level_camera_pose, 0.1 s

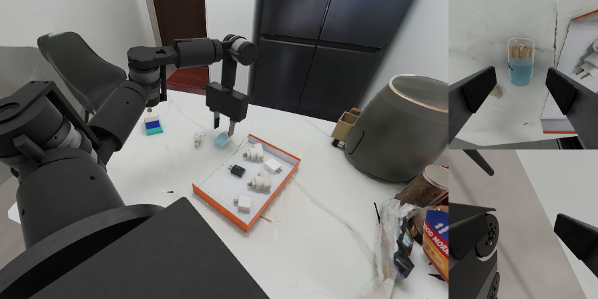R 404 1036 -267, 16 97 17, 69 2 -72, 86. L -2 534 633, -8 99 -9, 76 0 -65, 65. Base. Head 50 46. Camera 607, 0 72 70, 100 0 0
R601759183516597517569502428086 L499634408492599491576500435065 B500500500 E500500

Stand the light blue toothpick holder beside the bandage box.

L499634408492599491576500435064
